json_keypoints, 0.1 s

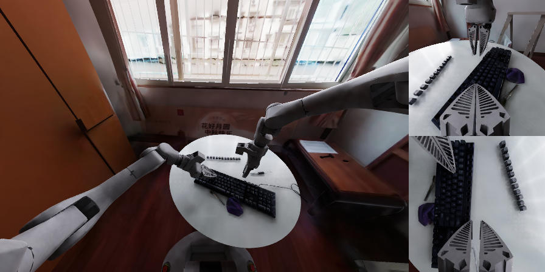R 479 -219 54, 3 8 -100, 92 -40 -1, 23. L 475 -38 45, 7 -77 -63, -100 -8 -1, 0. Base. Camera 51 26 633, 82 -1 -57, -1 -100 0
{"right": {"points": [475.2, -229.4, 173.5, 458.9, -210.9, 54.1, 498.6, -228.0, 53.9]}, "left": {"points": [466.8, 54.4, 120.8, 464.9, -38.8, 44.6, 484.8, -37.2, 44.8]}, "base": [0.0, 0.0, 0.000]}

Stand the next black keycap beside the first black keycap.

{"right": {"points": [451.4, -219.0, 172.3, 431.8, -206.7, 52.5, 472.5, -225.6, 52.3]}, "left": {"points": [466.3, 56.6, 117.8, 464.2, -35.9, 40.7, 484.1, -34.2, 40.8]}}
